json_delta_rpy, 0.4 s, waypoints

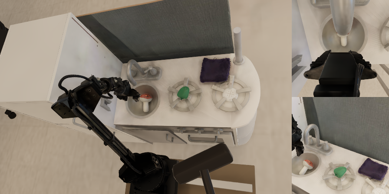R 264 157 89, 3 2 -100, -3 -100 -2, 41. Camera 3 -244 845, 30 39 -87, 13 -92 -37

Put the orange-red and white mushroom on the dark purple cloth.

{"arm": {"position": {"x": -12.2, "y": -8.7, "z": -57.5}, "rotation": {"roll": -0.9, "pitch": 2.0, "yaw": 1.3}, "grip": 0.81}}
